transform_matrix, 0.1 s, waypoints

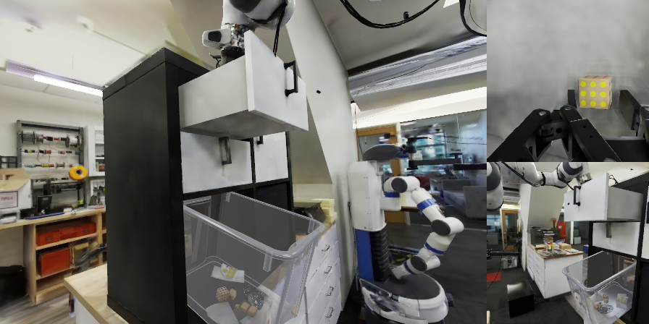R 722 72 564, 35 -16 -92, -94 -8 -34, 48. Camera 370 518 398, 57 -82 5, -82 -57 -6
matrix: 0.022 -0.935 0.354 0.722 -0.983 -0.084 -0.162 0.072 0.181 -0.344 -0.921 0.564; gripper: 0.048

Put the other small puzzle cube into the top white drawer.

matrix: 0.020 -0.937 0.350 0.716 -0.983 -0.082 -0.166 0.077 0.184 -0.340 -0.922 0.588; gripper: 0.050
